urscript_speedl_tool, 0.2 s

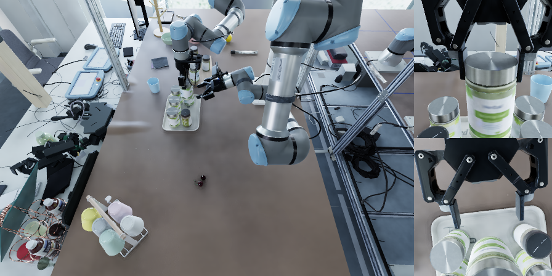R -129 785 910, 0 100 0, -16 0 -99, 65. L -68 840 905, -91 42 2, 2 0 100, 86. Camera 1018, -1 82 57, 100 1 0

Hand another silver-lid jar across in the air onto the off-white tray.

speedl(in_tool([-0.002, -0.001, -0.002, 0.00, 0.00, 0.00]), a=5) # right
rq_move(183) # right
speedl(in_tool([0.000, 0.000, 0.000, 0.00, 0.00, 0.00]), a=5) # left
rq_move(4) # left
